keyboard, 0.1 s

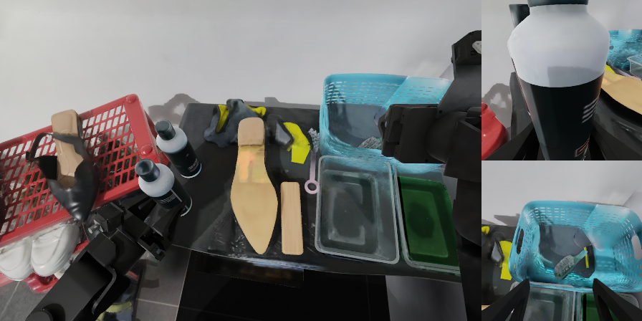R 224 310 209, 4 71 71, 100 0 -6, 65. L -159 407 135, 53 19 83, 84 0 -54, 46. Camera 480, -7 89 45, 100 8 0

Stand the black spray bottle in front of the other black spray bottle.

R> d1 f1 L> r1 x16
